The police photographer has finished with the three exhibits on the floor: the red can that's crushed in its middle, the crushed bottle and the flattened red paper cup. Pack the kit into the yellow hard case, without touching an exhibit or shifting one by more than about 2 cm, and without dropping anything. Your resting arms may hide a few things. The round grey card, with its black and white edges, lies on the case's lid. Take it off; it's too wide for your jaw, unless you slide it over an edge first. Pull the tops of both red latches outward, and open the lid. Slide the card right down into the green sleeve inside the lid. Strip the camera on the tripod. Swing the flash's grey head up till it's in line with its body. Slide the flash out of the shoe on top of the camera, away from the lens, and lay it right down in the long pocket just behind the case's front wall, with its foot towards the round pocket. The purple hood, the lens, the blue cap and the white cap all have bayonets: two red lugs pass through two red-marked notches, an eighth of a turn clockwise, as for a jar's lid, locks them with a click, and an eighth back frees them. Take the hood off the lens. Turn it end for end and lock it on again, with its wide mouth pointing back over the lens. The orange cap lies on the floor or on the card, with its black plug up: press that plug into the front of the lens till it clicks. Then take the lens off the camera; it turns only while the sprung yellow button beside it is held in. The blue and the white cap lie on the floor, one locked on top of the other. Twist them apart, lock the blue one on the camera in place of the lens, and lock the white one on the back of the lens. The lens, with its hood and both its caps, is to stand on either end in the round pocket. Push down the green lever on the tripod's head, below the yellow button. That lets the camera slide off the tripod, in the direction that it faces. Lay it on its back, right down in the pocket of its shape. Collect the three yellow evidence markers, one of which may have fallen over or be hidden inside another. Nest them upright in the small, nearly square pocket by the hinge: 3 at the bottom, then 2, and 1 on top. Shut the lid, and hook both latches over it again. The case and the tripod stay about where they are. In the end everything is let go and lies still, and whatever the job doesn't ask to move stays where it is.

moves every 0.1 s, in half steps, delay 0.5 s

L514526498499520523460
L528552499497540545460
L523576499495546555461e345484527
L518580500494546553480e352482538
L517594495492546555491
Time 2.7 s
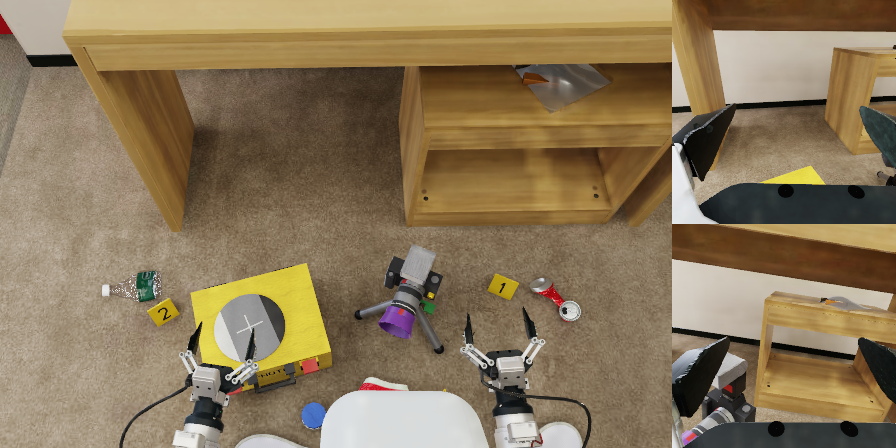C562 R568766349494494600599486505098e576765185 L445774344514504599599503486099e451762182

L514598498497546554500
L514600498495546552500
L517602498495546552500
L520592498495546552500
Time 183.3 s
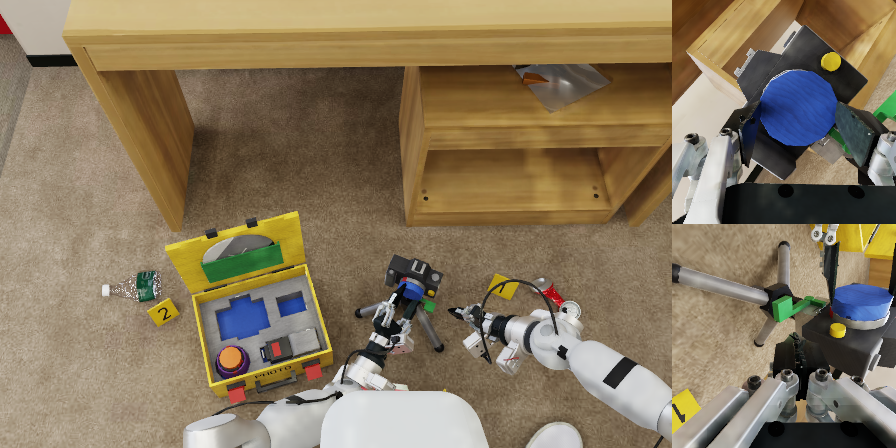C562 R560842373444567549442426535000e644737279 L539837384551491586551583478060e438791285

L500500500500500500490
hold
hold
hold
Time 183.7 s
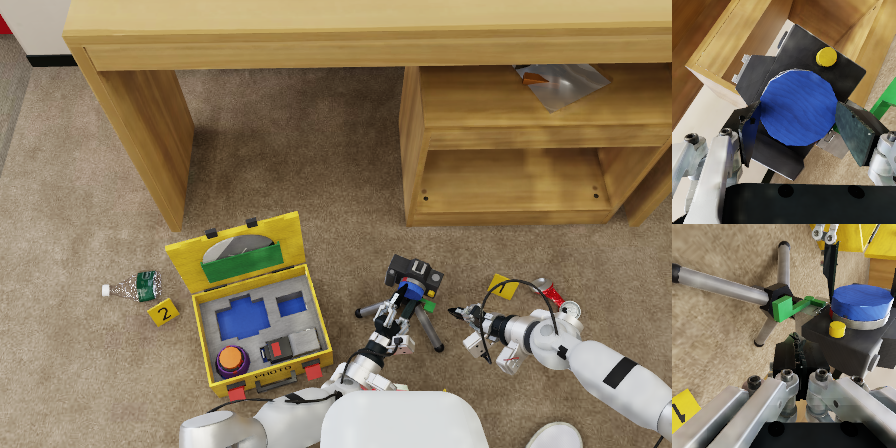C562 R560842373444567549442426535000e644737279 L539837384552493585541590483060e436790286

hold
R470536521499500501500 L500500500500500500523
R439572543 L500500500500500500523
R447574531 L477496462500500500520
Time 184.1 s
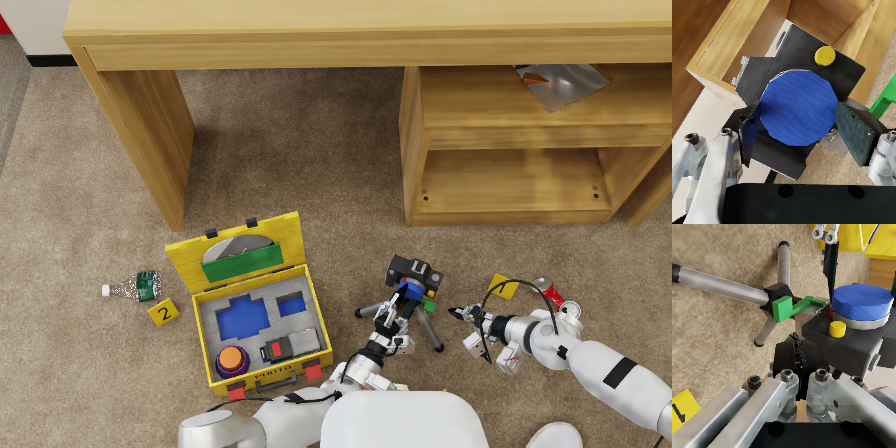C562 R560842373444567549442426535000e643738279 L539837384552493585541590483060e436790286

R480558510 L452492422500500500507
R507548502 L415482428493520507500
R503544500 L396460458487540512500
R494544500 L372428482486544518500
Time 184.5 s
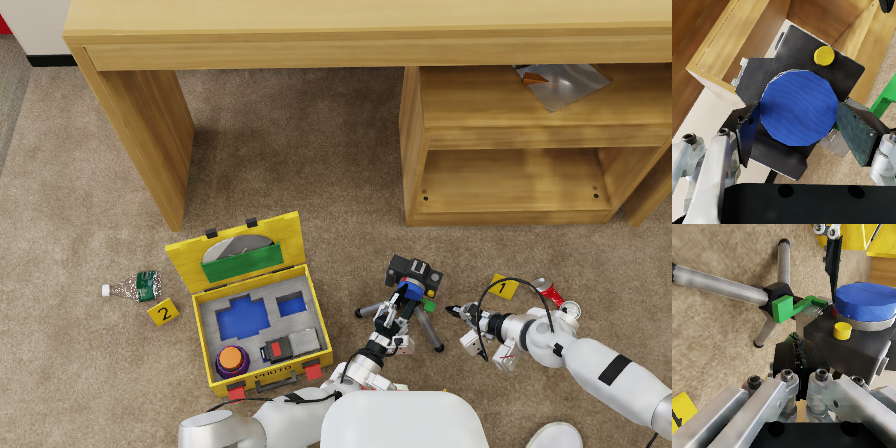C562 R553849378443567548443426535000e640742283 L539837383551492585541590483078e431788284

R491544502 L387418463485544519500
R486540505 L404416433485544519500e372356461
R481536506 L406416423486540520500e396360445
R480528507e478530506 L448444453492522512500
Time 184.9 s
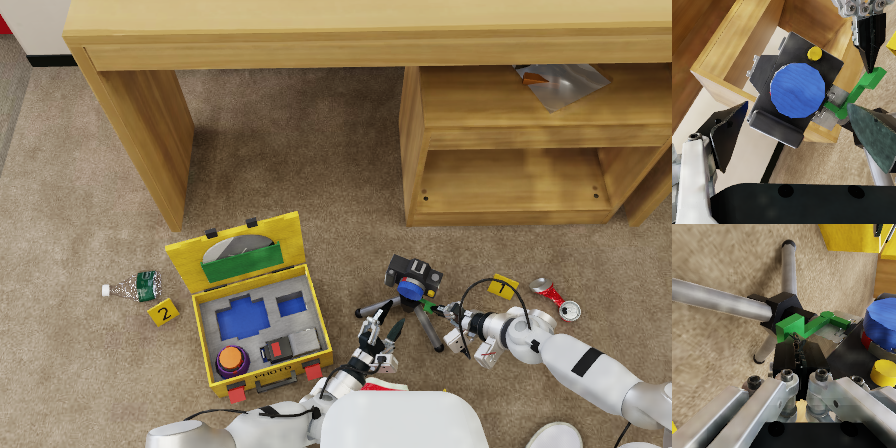C562 R551858379443567548443426535000e634750289 L520833372565502576530591471082e410775280

R480524507e480528504 L488472489499506501500
R500502497 L513496491
R521482487 L503500495
R542464479 L502502496
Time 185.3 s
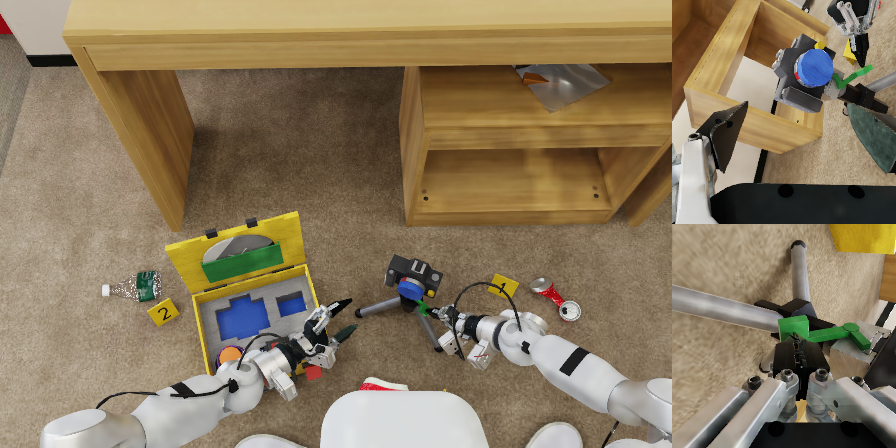C562 R549864380443567548443426535000e631753291 L501821361582520554508589456082e388755278

R548454473 L502502496
R557434465
R562420458
R543446476
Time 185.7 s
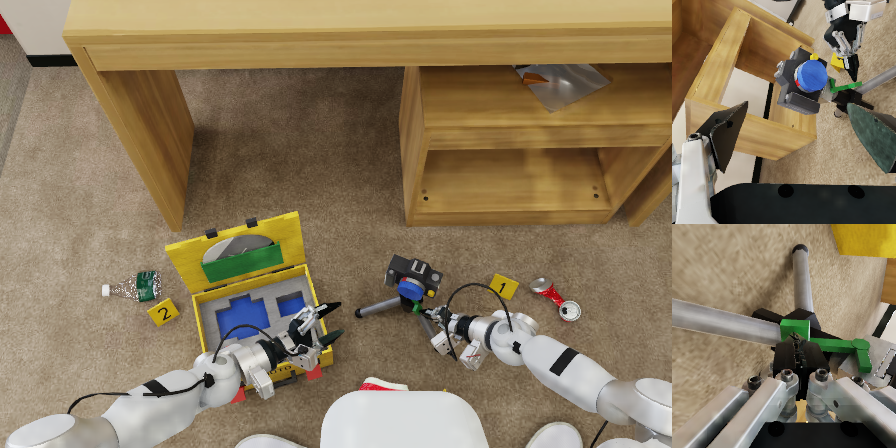C562 R547865380443567548442426535000e631754290 L499817360583520552506589456082e383747275

R515478492
R497496500
hold
hold
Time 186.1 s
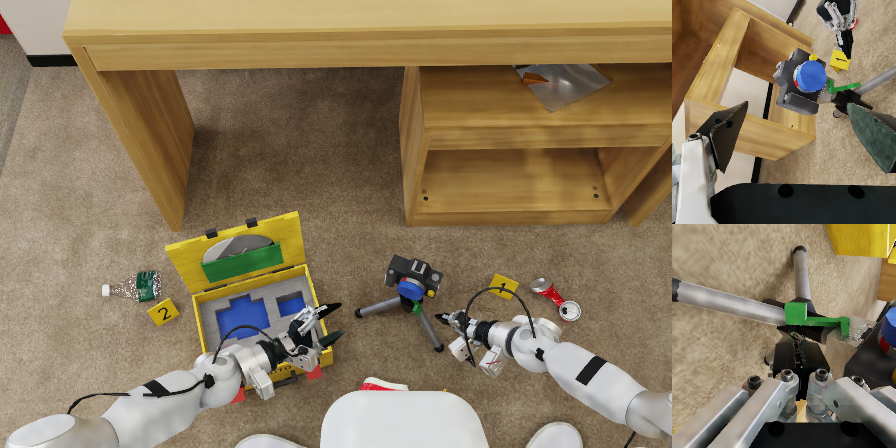C562 R559853372444567548442426535000e639746283 L499817360583520552506589455082e383747275

hold
R486448491489474494540
R471396480480448486540
R469362504487440485540
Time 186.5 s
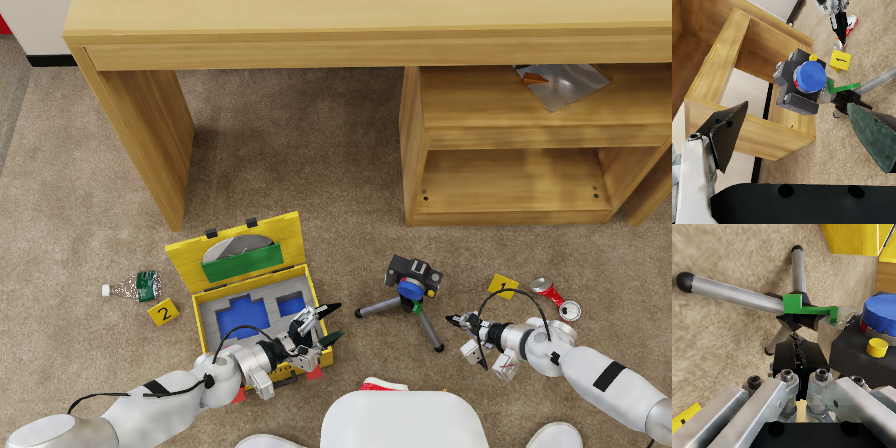C562 R559851369442569544440428535003e642740282 L499817360583520552506589455082e383747275

R467368508490438485535
R468390512495436483523
R469400525502436485513
R486420515504426475500e330192703
R508414525511414467500e283192689
R537412548521406457500e272224656
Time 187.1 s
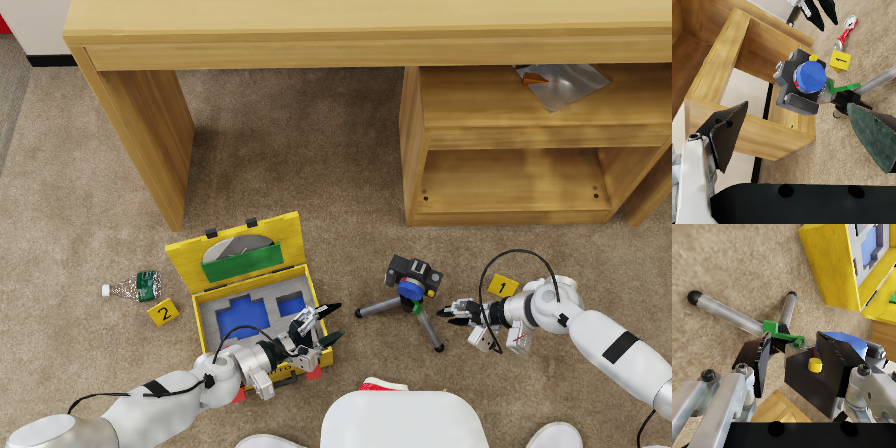C562 R552829366438578509423438515053e639729292 L499817360583520552506589455082e383747275

R558412569529404451500e282274613
R554426586536412453500e312340568
R518456580535430464500e360414535
R495500555530444471500
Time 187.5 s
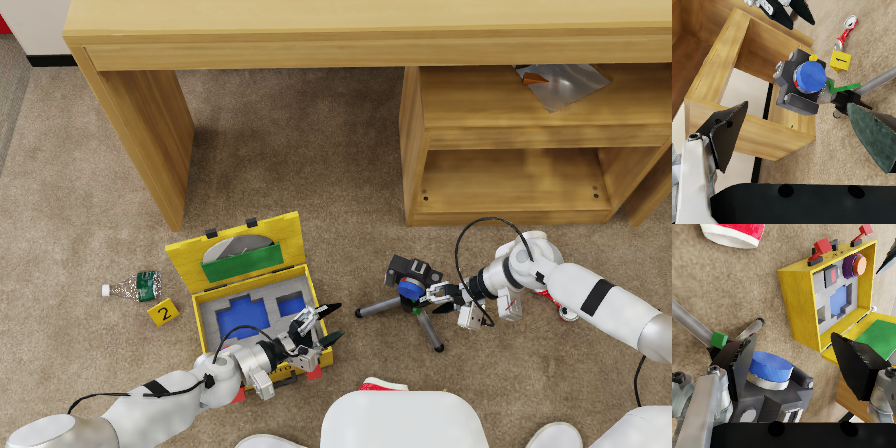C562 R538820365439579489423438486061e621705313 L499817360583520552506589455082e383747275

R487512554533448471500
R486522560536448468500
R484528560535450467500e413492516
R487520530520472480500
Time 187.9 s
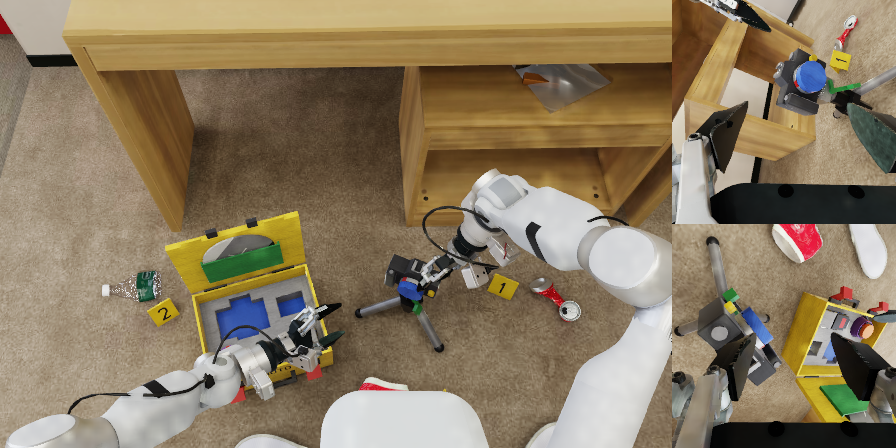C562 R544809377468593482431465437061e595681328 L499817360583520552506589455082e383747275

R494510502505492493500
R506504498
R504502499
R504502499
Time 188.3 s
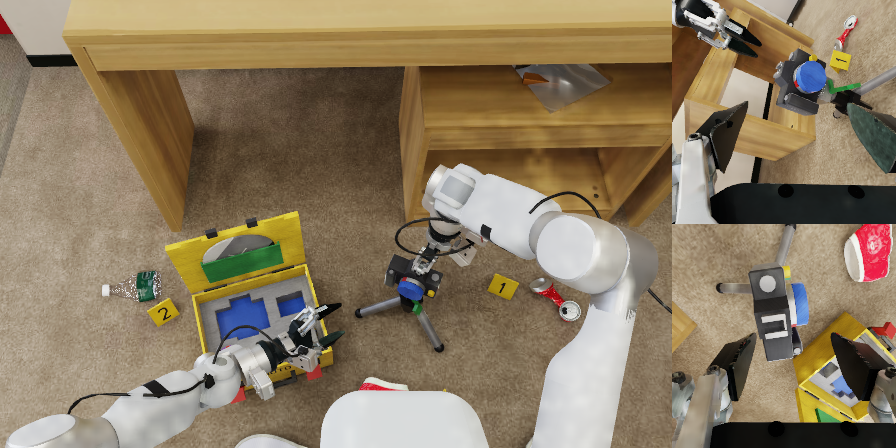C562 R542813390494600500455498411061e581677331 L499817360583520552506589455082e383747275

R504502499
hold
hold
hold
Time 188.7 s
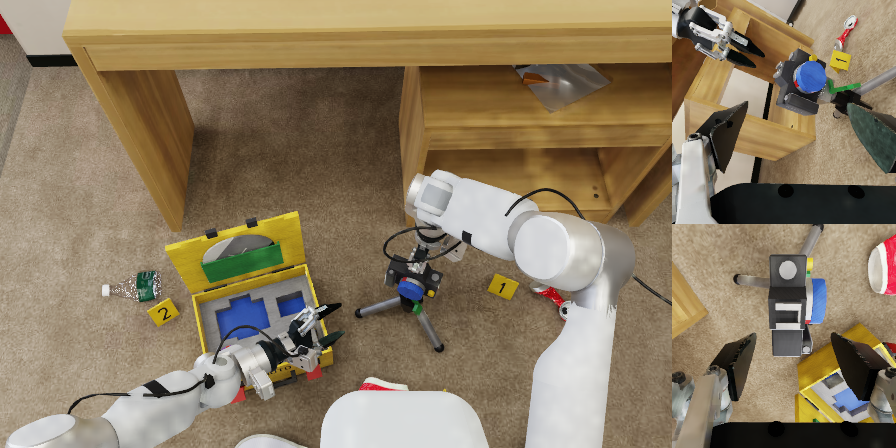C562 R541814391497600503458501409061e575677332 L499817360583520552506589455082e383747275

R500524503
R501542504500498500500
R500548503
R500540506
R498526507e508530509
R498520504e512526508
R494518502
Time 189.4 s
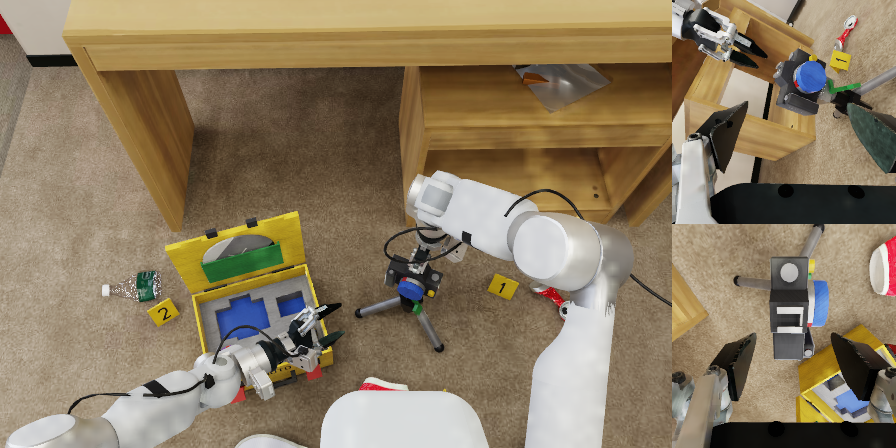C562 R542819391497600502459500409061e575680333 L499817360583520552506589455082e383747275

R496518501
R497514503
R496514504
R496514504
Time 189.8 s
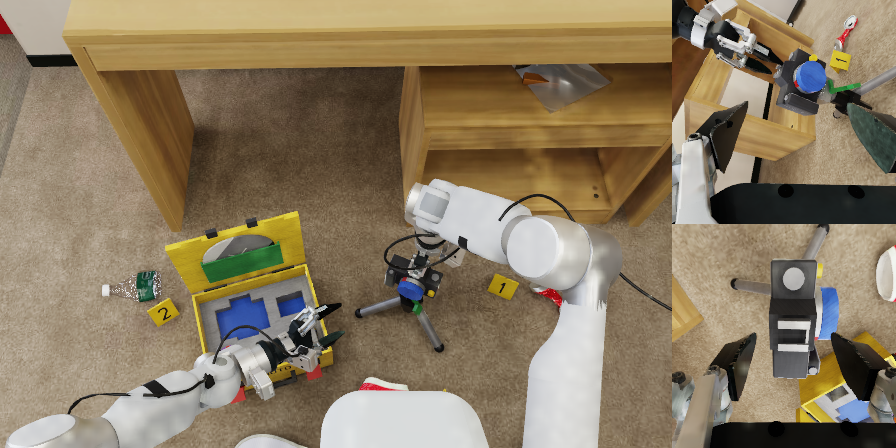C562 R542824392497600502459501409061e575685335 L499817360583520552506589455082e383747275

R494512502
R494506502500498500460
R494500502500498500460e507508502
R496500501501498501464e508506501
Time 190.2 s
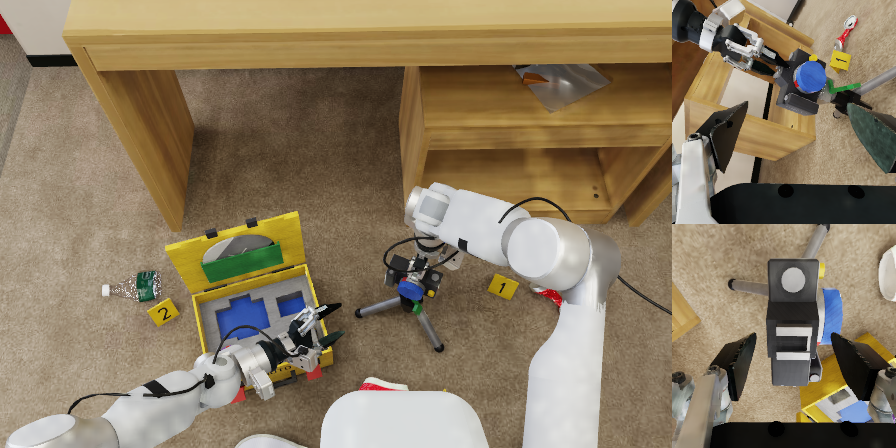C562 R542827392497600502459501409061e576688336 L499817360583520552506589455082e383747275

R496500501500500503476
R496498501501500501476
R496498501500500500476
hold
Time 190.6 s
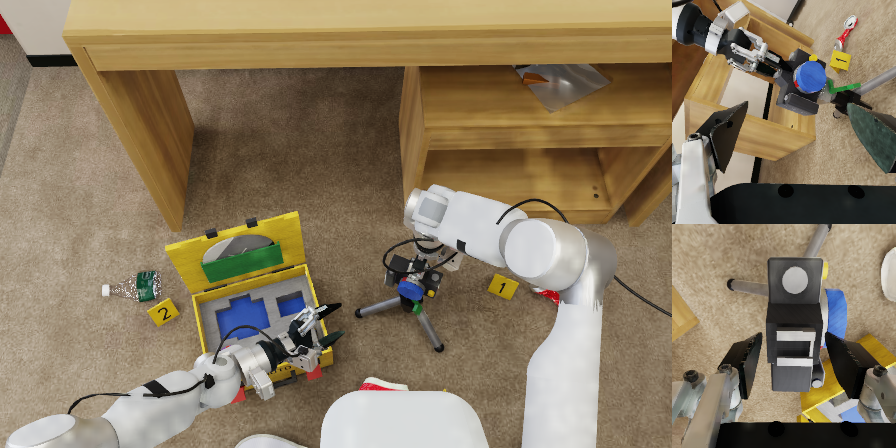C562 R542829392498600502460501409040e576689336 L499817360583520552506589455082e383747275

hold
hold
hold
hold
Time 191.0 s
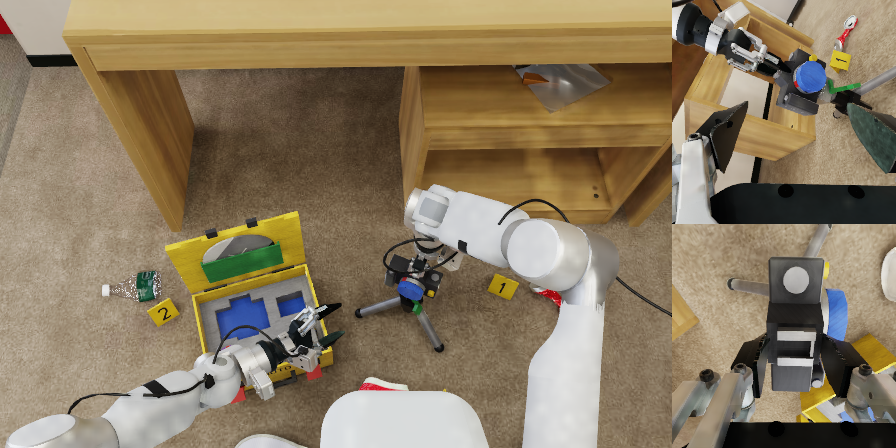C562 R542829392497600502459501409040e576690336 L499817360583520552506589455082e383747275

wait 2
R499504499499500501490
R499506499497500503490
R499506499496500504490
R495504491
R491502484
R487498477
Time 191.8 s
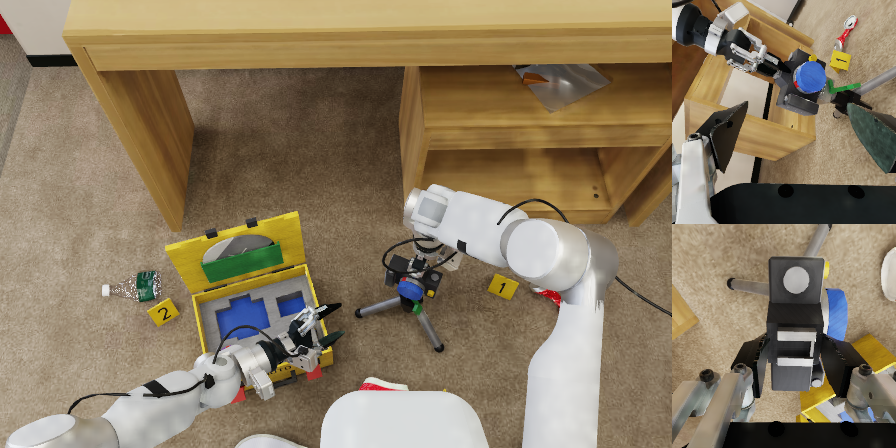C562 R542829392497600502459500409040e576690336 L499817360583520552506589455082e383747275

R485496471
R486500469
R486500472
R487502474
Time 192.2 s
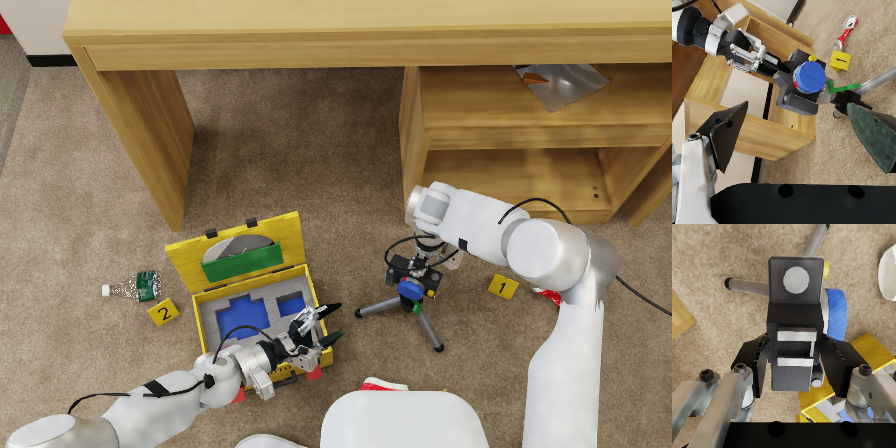C562 R542829392496600501459499409040e577690336 L499817360583520552506589455082e383747275

R487506474
R486508472
R486506469
R482504465
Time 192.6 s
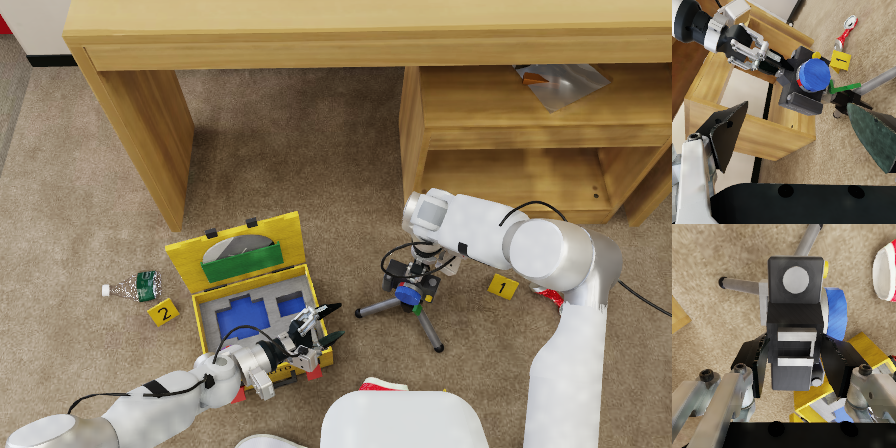C562 R540829388496600501459499409040e577689336 L499817360583520552506589455082e383747275

R483502462494498502490
R487504474
R491504478
R494506487
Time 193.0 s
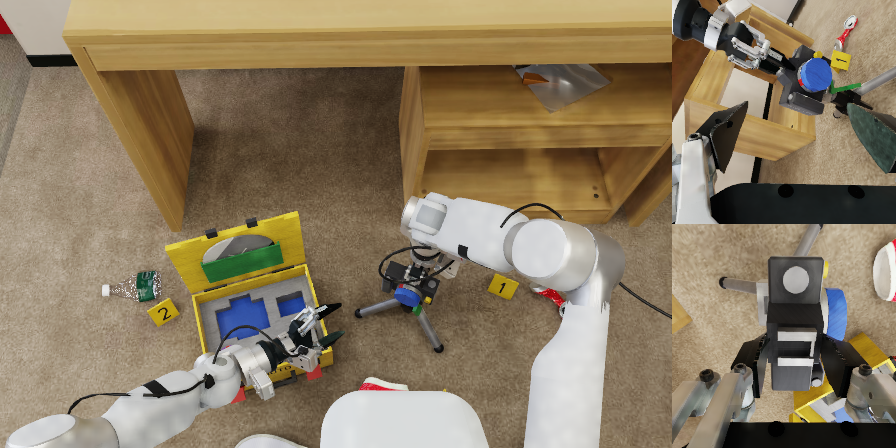C562 R540829387497600503459501409040e578688336 L499817360583520552506589455082e383747275

R494506487
R500500500500500500490
hold
hold
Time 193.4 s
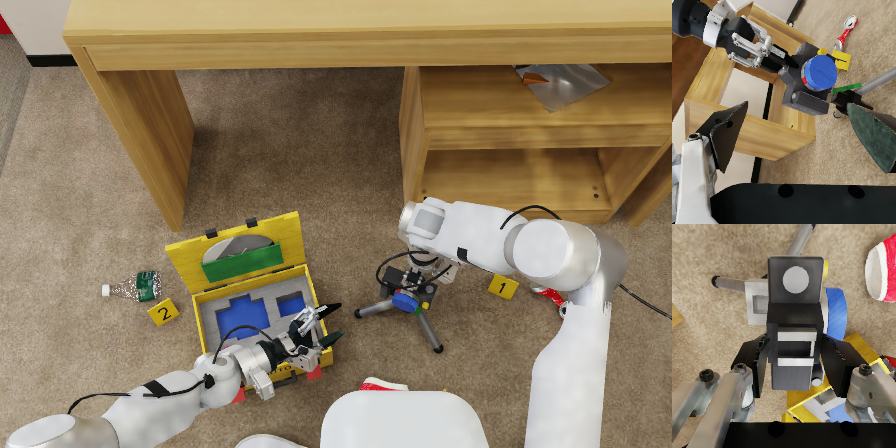C562 R538829384496600501460499409040e578687335 L499817360583520552506589455082e383747275

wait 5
R498500494
R496500493
R494498487
R493498483
R500500500500500500490
R500500500
R508498509
R507498502
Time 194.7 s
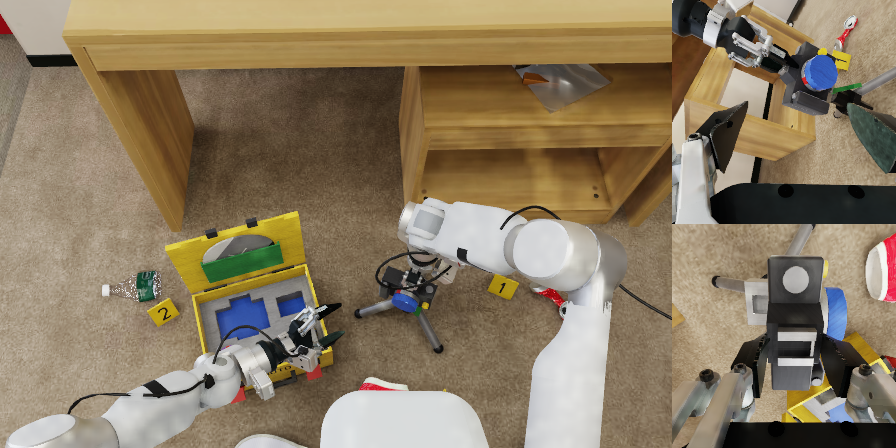C562 R538829384496600502459500409040e578687335 L499817360583520552506589455082e383747275

R507498505
R505496506
R507496507
R495478483 L508506442513518523500
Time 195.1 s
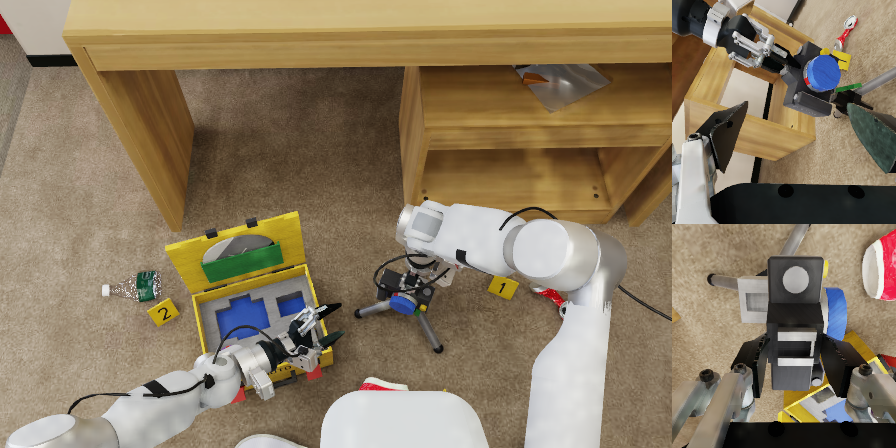C562 R536829382495600501460499408040e578687335 L499817360583520552506589455082e383747275

R483462456 L514512383525536547500
R467472412489514515490 L517508357528542556500
R466490386477528528490 L523502354529542554500
R472502375471540534490 L518494412517526531500
R469500380470544535490 L513488470502508506500
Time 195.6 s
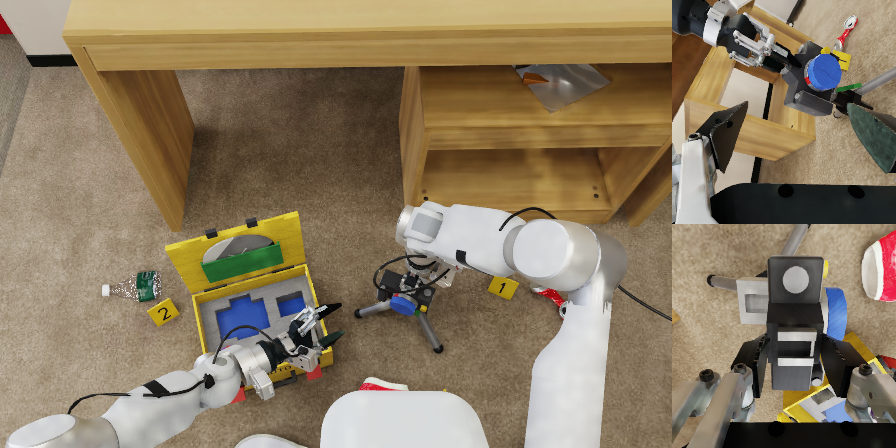C562 R537828382496600502459501409040e580686334 L500819356584524549498591459082e382744273

R460492383468544536490e572510473 L501494501
R460484388470546535490e570510470
R480488432482526519490
R499498472494508505490
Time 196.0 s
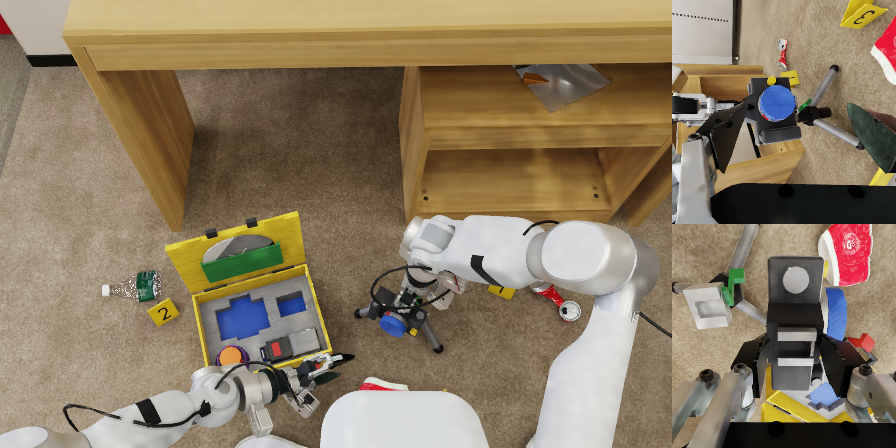C562 R530824363480598493445483419040e590683331 L503821330582546533458589480082e378736268

hold
R499500496
R499500496
R499500496
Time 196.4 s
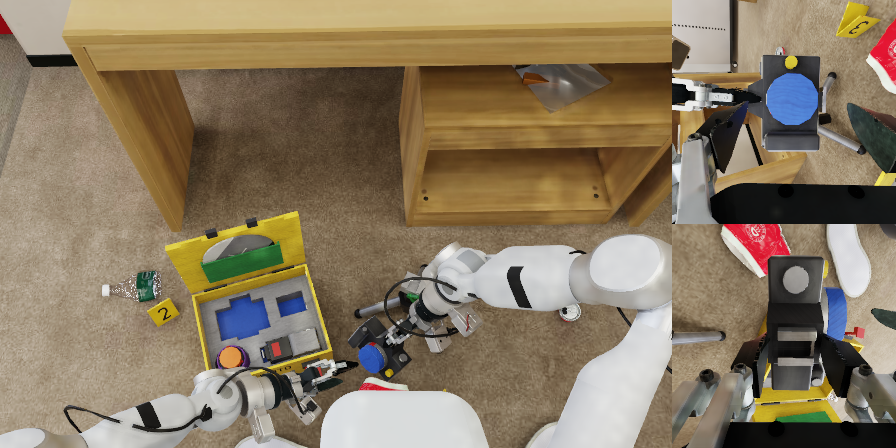C562 R523822344457589484431456442040e602685327 L503820330582546533458589480082e377735268

R499500496
hold
hold
hold
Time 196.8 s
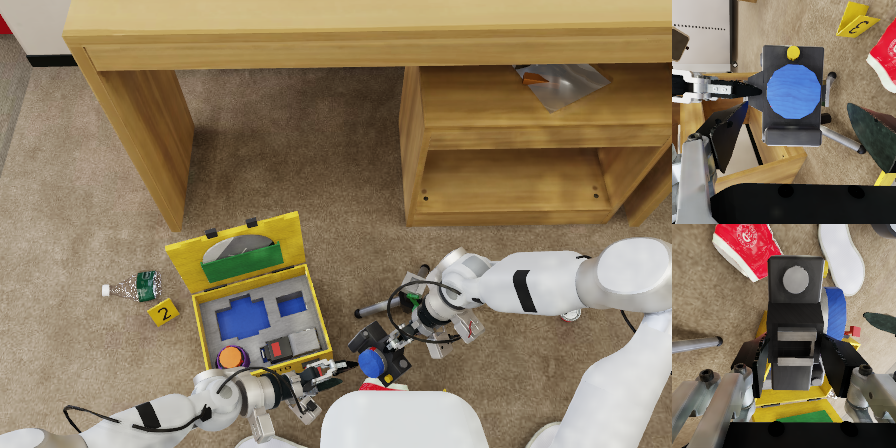C562 R523822344457589485431456442040e604685326 L503820331582546533458589480082e377734268

hold
L519512510500500497500
L533520516
L536522519499500496500
L526520514
L519516510
L517514507
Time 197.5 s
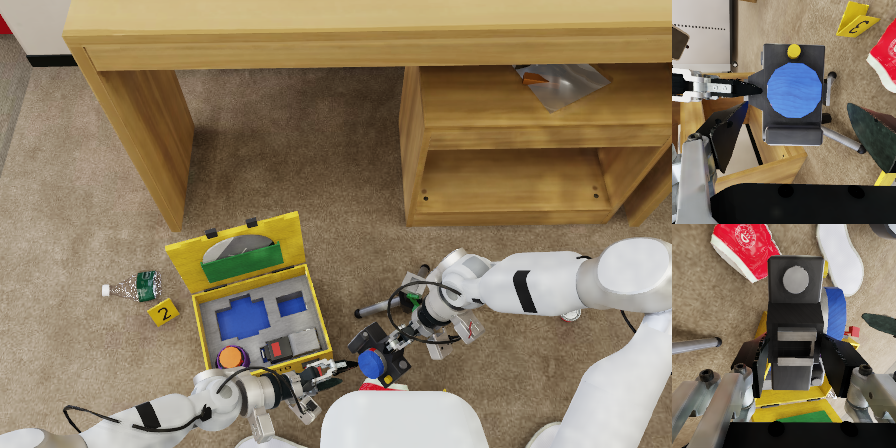C562 R523822343456589484431456442040e604685326 L505821332583545533459589481082e378737270

L514512507
L514512507
L512510505
L512510505
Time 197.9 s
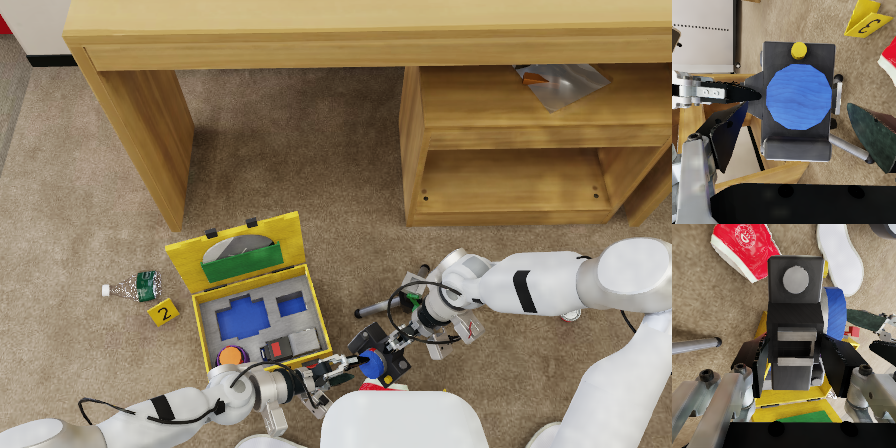C562 R523822343456589484431456442040e604685326 L510824334584544533460590480082e381742273

L512510505
L508508503
L504506502499500499460
L500504500499500499460
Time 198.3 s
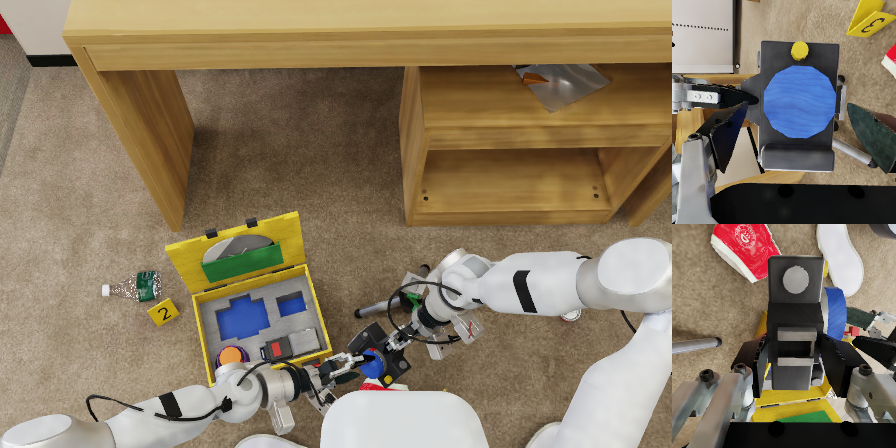C562 R523822343456589484431456442040e604685326 L513825335584544533460590480082e382744275

L500502500500500500466
L500502500500500500479
L501502499500500500479
L501502499500500500479
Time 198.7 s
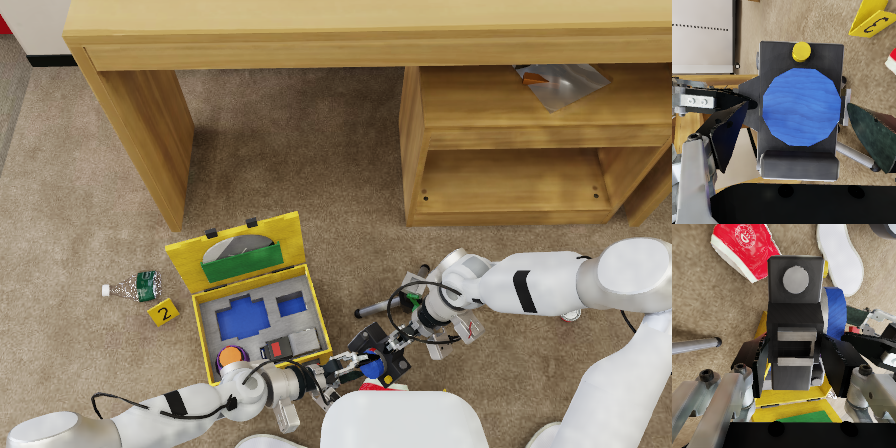C562 R523822343456589484431456442040e604685326 L515826336584544533460590480073e383746276

hold
hold
hold
hold
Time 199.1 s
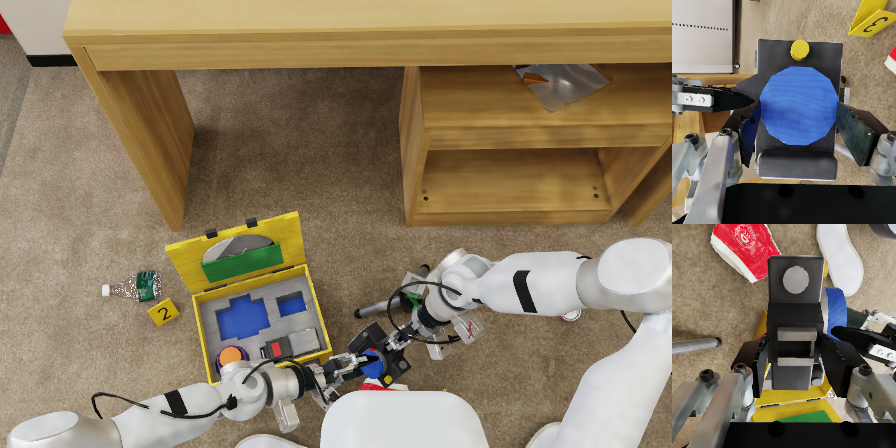C562 R523822343456589484431456442040e604685326 L515827336584544533460590480060e383746276

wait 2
R500498500500500500514
R500498500500500500510
R500498500500500500509
L503492503
L503492503
L503492503
L501494504
R531462505500502497480 L500496503
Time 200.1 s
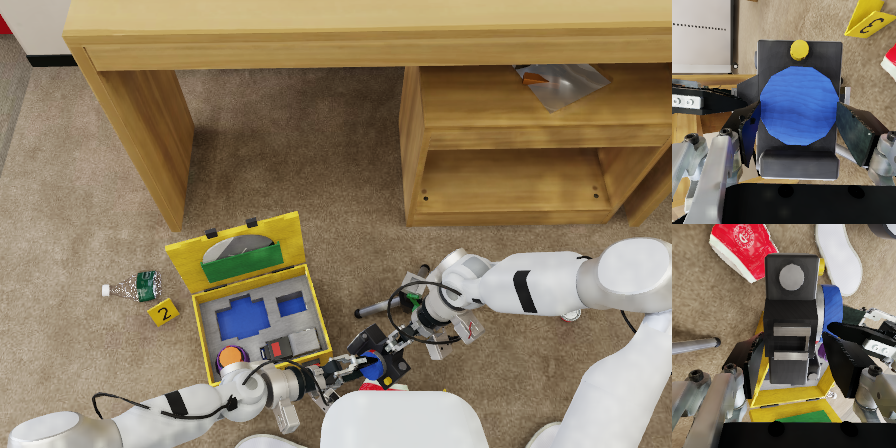C562 R523822343456588484431456442049e604685326 L514828336583545532460589479060e383746276

R559422506499504496480
R588456491501518486485
R603510468502528475500e524456458
R599564439498532470500e506488489 L449512529480480504490
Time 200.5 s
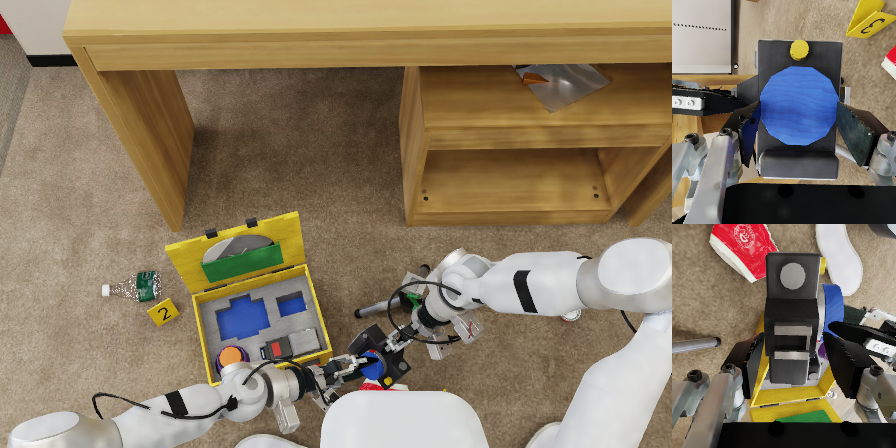C562 R523822343456588484431456442049e606683324 L515827336583545532460589480060e383746276

R587590444500532470500 L399522558458458510490
R573614441497530473500 L366528575452450515490
R562624440496528474500 L374522572452452513490
R552630444497528473500 L377524572451452514490
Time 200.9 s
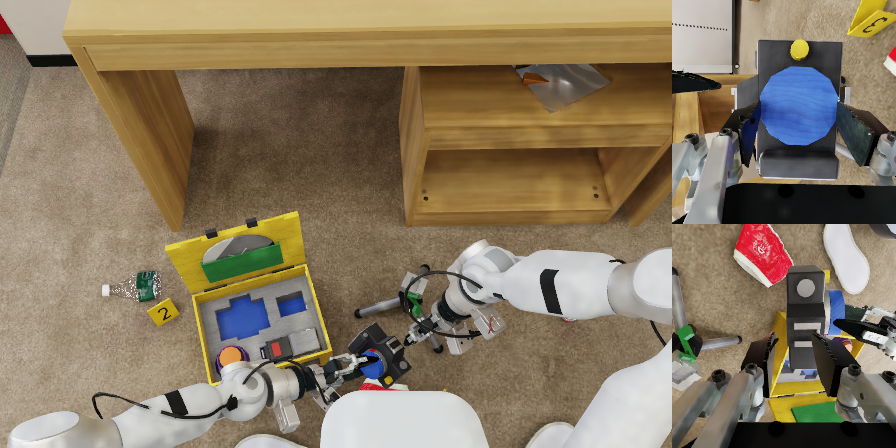C562 R539815342464593489421463451030e610678318 L515827336584544532460590480060e383745276

R546634443499528474500e483618547 L371526574451452514490
R537634446500528476500e483632541 L371524577452452513490
R529634445499530477500 L366526578451450514490e506510516
R514582464499516487500 L368526580451450514490e514522528
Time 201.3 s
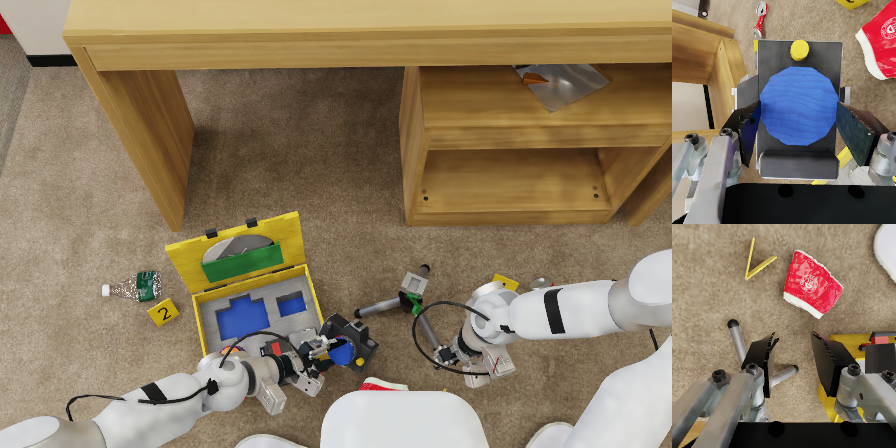C562 R554835334481598498406481471030e610685321 L492832348568562539468573440060e380739273

R501530483 L372522579452450513490
L371524577452450513490
L371524577452450513490
L403546556465464509490
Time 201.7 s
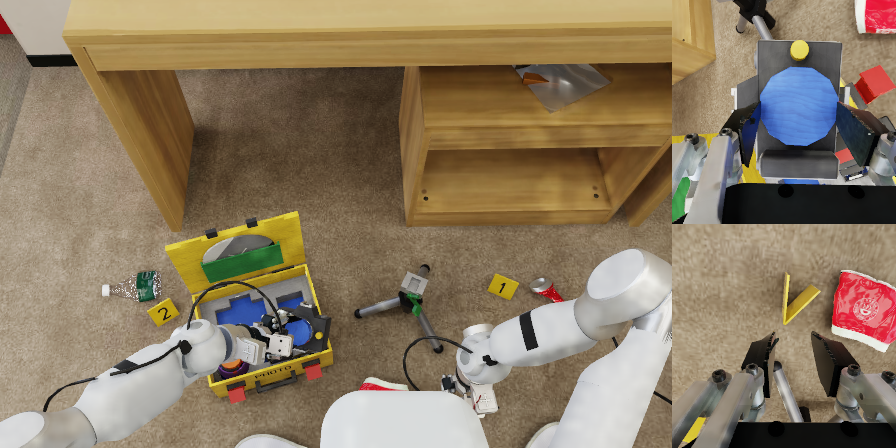C562 R563862323500600500400500493030e606704329 L463839363545584530492537408060e380737276

L434568537480476507490
L469598504486490505490
L485608495493496501490
L492572491
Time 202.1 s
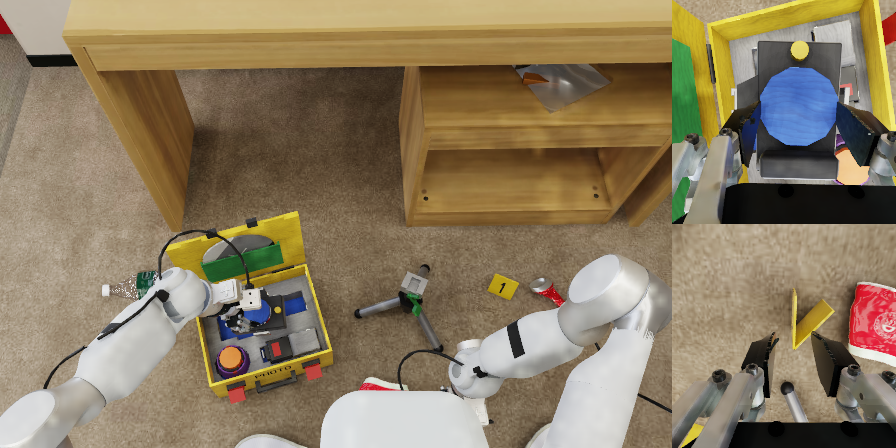C562 R563864322500600500400500493030e604710331 L442843375532594514519508402060e385742284

L489530488
L495502497
hold
hold
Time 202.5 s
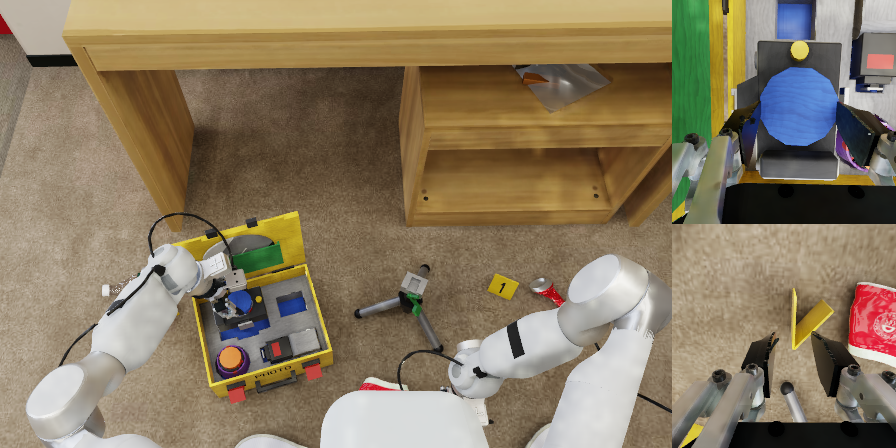C562 R563864322500600501400500493030e604711331 L435860381528596509529501404060e391747293

hold
L499506499499500501490
L499512499498500504490
L501512499
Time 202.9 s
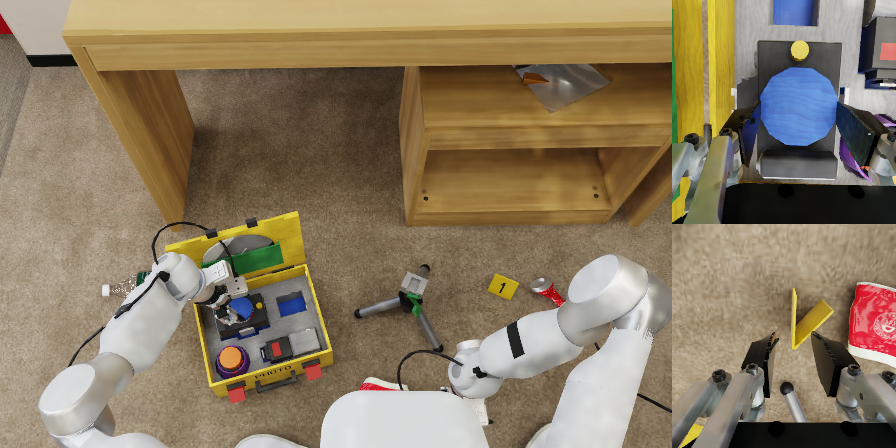C562 R563864322500600501400500493030e604711331 L435862380528596509529500404060e393750294

L503512497
L499514499
L497520497
L500522494
L500522494
L499518496
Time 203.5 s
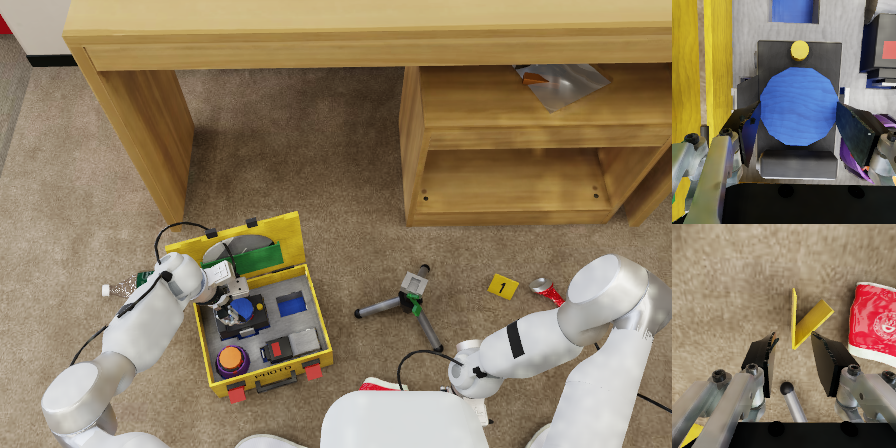C562 R563864322500600501400500493030e604711331 L435863380526596508529500404060e394750295

L499518496
L499520496
L500516494
L499514496
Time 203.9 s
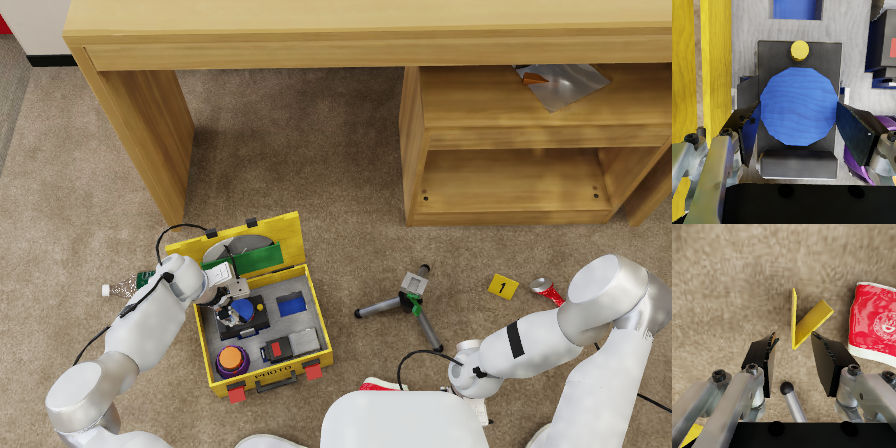C562 R563864322500600501400500493030e604711331 L435867380526596508529500404060e395752295

L500512497
L499514496
L500514494
L499514496
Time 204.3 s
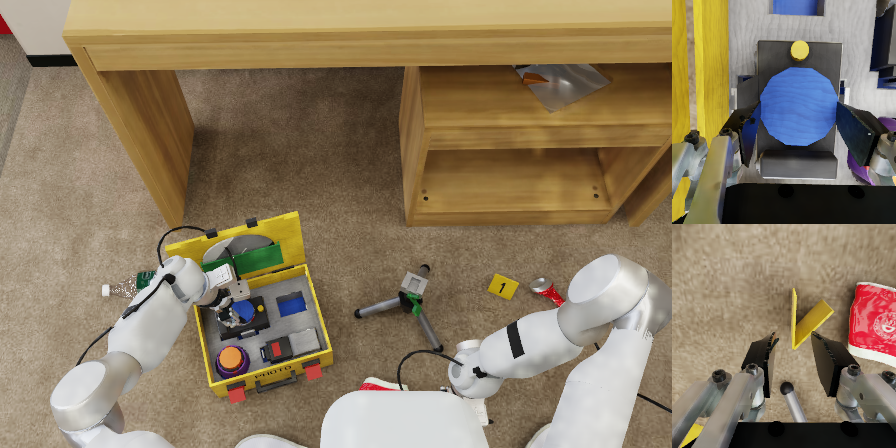C562 R563864322500600501400500493030e604711331 L435869380526596508529500404060e396753296

L502514496
L499510496
L500508494
L500508494
